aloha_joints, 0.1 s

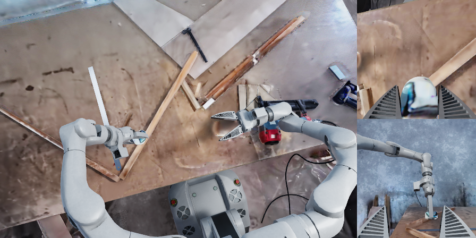R joints 11 -62 -114 -81 95 54 75, 411 -63 260, 0 98 17, 100 0 0, 97. L joints -62 56 134 -69 53 -71 11, 491 289 151, 0 -43 -90, 0 90 -43, 70. Camera 219 175 1300, 26 -8 -96, -29 -96 0
[-1.088, 0.977, 2.336, -1.201, 0.928, -1.246, 0.186, 0.58, 0.194, -1.079, -1.983, -1.412, 1.664, 0.939, 1.315, 0.81]

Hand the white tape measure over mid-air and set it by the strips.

[-1.116, 0.883, 2.438, -1.150, 0.895, -1.212, 0.150, 0.52, 0.159, -1.090, -1.928, -1.416, 1.639, 0.916, 1.311, 0.82]
